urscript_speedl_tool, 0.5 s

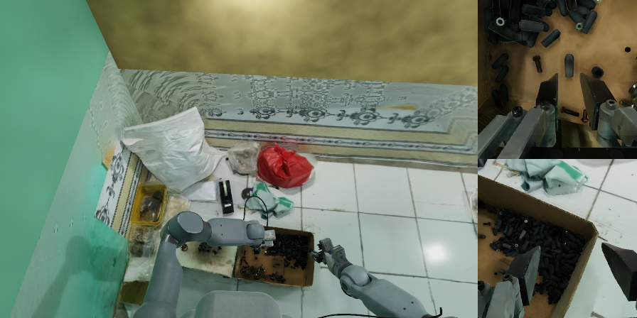R 326 1346 326, -24 77 59, 93 0 38, 59. L 81 1513 346, 10 100 1, 10 0 -100, 21. Camera 1568, 0 87 49, 100 0 0

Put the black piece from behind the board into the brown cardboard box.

speedl(in_tool([0.000, 0.000, 0.000, 0.00, 0.00, 0.00]), a=5) # right
rq_move(105) # right
speedl(in_tool([0.005, 0.000, -0.024, 0.00, 0.00, 0.00]), a=5) # left
rq_move(199) # left
